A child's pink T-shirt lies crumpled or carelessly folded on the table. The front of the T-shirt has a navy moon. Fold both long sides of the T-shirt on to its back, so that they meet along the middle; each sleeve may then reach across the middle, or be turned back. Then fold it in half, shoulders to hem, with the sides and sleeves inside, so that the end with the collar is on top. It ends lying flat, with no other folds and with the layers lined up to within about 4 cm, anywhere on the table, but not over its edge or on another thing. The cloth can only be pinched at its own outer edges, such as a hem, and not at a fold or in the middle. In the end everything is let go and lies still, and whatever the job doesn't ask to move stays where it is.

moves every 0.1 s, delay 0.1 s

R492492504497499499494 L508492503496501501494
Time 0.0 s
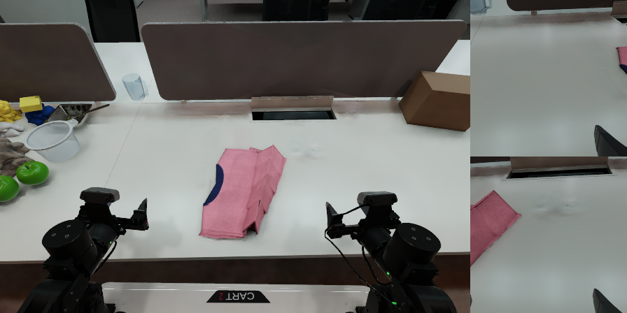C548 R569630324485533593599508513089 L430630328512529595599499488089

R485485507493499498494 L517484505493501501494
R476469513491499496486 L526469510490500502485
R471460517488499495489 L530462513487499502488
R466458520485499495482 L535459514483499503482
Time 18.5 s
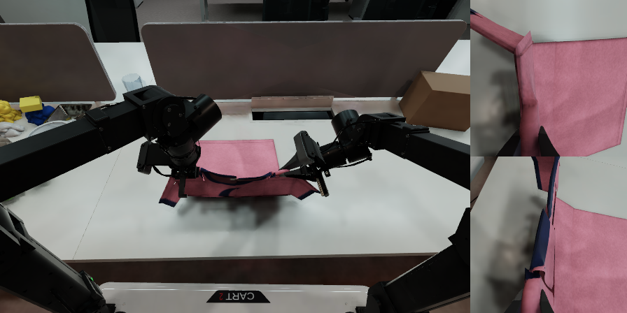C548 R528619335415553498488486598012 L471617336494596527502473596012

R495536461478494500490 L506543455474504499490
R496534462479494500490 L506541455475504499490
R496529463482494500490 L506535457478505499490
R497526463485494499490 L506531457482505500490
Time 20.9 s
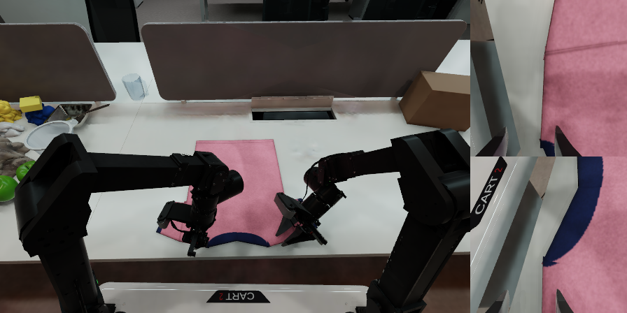C548 R529651307434560455473536589034 L473651306478595478515526596033

hold
hold
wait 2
R501488505500505498500 L499490505501504500500
R501476510500510497500 L498481509502508500500
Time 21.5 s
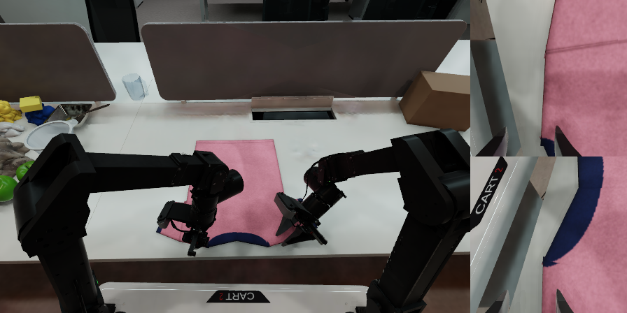C548 R529651307433560456473536589034 L474650306479595478515525596033

R503473518501519494500 L494479517505515501500
R504477522500526492500 L490482522506520502500
R505488527500531490500 L489490527508525502500
R505498530499533489500 L489496530509528502500
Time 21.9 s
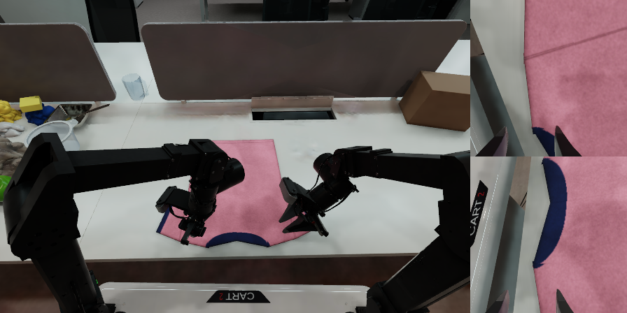C548 R530642312430565470492534594034 L473644311477596486528521594033

R506503533500534489500 L491500532509529501500
R506503534501534489500 L491501533509529501500
R506502534502534489500 L491501534510529501500
R506501534502534490500 L492501535511529501500
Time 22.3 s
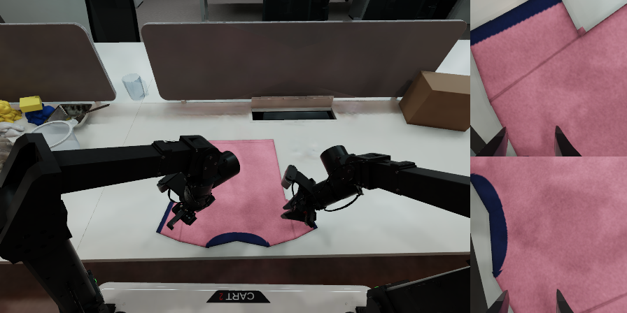C548 R532642323435576502539531587034 L469643323475597506561511578033

R507500535502534490500 L493500535511529501500
R507500536503535490500 L493500535511529501500
R508500535503535490500 L493500535511529502500
R508498536504535490500 L494500536511529502500
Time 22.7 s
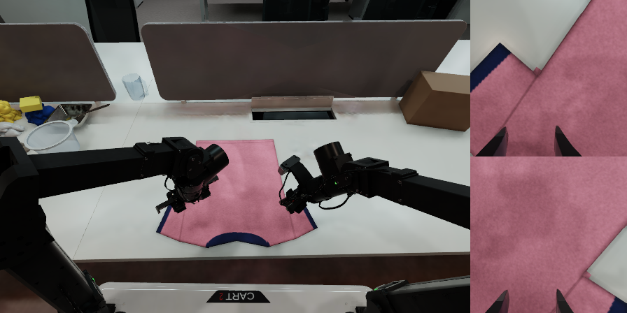C548 R534643334453585525574522564034 L466643334480595524584504554033

R508501537505535490500 L494503536511529502500
R508505536505535490500 L494506536511529501500
R509508533505533491500 L497509532511526501500
R508509532505530492500 L499510529510524500500
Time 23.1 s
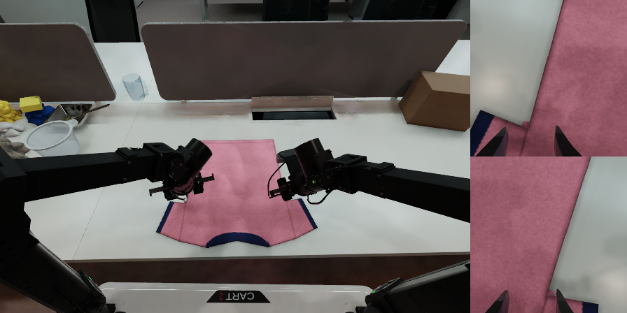C548 R536646343477589540593509534034 L462645343488592538596501527033

R507506526505524495500 L501508524508519500500
R505503521505519496500 L501505520507514500500
R503498514505511498500 L503501512505508500500
R502497509504505499500 L502500507503504500500
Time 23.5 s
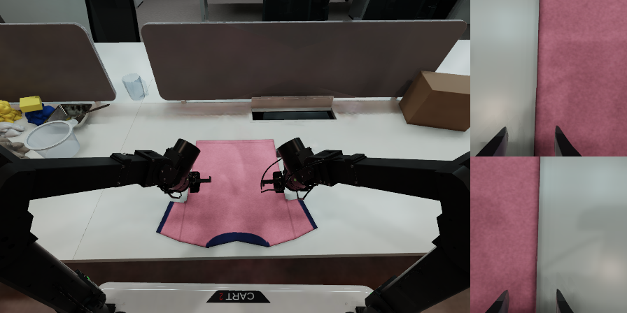C548 R539650351498589545600500505034 L461649351499588547600500502033

R501496506504503500500 L502499505
R501496506504502500500 L502500505
R501496506503502500500 L502500504
R501496506503502500500 L501500504
